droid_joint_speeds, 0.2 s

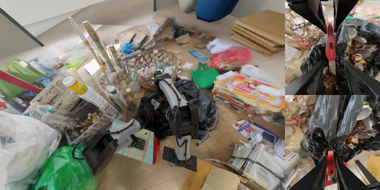R joints 28 123 109 -71 7 48, 393 21 351, 13 -7 -99, -34 -94 2, 24. L joints -24 71 18 19 -3 0, 305 48 320, 78 -28 -56, -36 -93 -3, 55. Camera 56 0 966, 43 26 -87, 29 -95 -14

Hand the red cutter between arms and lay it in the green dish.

[0.00, 0.00, 0.00, 0.00, 0.00, 0.00, 0.90, 0.00, 0.13, 0.04, 0.06, 0.01, 0.00, 0.43]
